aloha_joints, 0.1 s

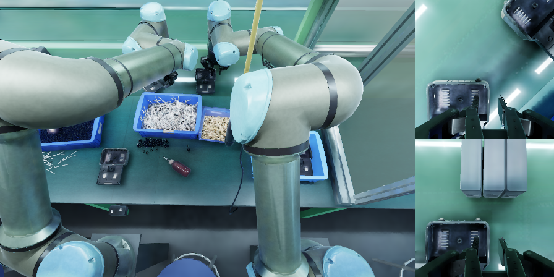R joints 101 -43 68 -123 -91 -169, 758 -24 37, 14 0 -99, 1 -100 0, 30. L joints 69 -52 82 -121 -90 -153, 705 188 38, 0 0 -100, -73 -69 -1, 31. Camera 65 -3 753, 44 1 -90, 2 -100 -1
[1.213, -0.901, 1.426, -2.105, -1.563, -2.672, 0.35, 1.766, -0.749, 1.185, -2.150, -1.594, -2.942, 0.35]

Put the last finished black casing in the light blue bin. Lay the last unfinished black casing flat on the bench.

[1.215, -0.884, 1.429, -2.121, -1.568, -2.670, 0.00, 1.767, -0.738, 1.192, -2.168, -1.594, -2.941, 0.01]
